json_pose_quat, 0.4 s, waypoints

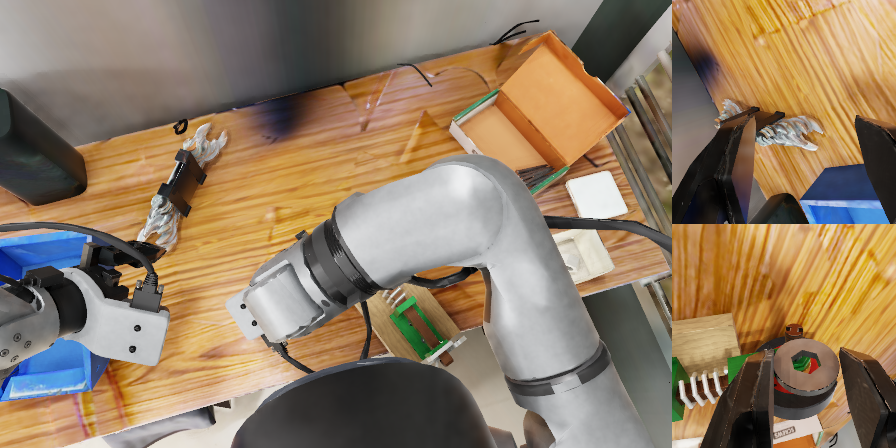R 240 -5 84, 31 -14 -94, 91 33 25, 35. L 258 166 145, 29 -49 -82, -68 50 -53, 55. Camera 87 15 698, 30 -8 -95, -27 -96 0
{"right": {"position": [0.240, -0.005, 0.084], "rotation": [0.170, 0.578, 0.797, 0.035], "gripper": 0.035}, "left": {"position": [0.258, 0.166, 0.145], "rotation": [0.028, -0.406, 0.864, -0.296], "gripper": 0.055}}

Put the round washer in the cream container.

{"right": {"position": [0.236, -0.020, 0.106], "rotation": [0.161, 0.566, 0.808, 0.030], "gripper": 0.000}, "left": {"gripper": 0.056}}
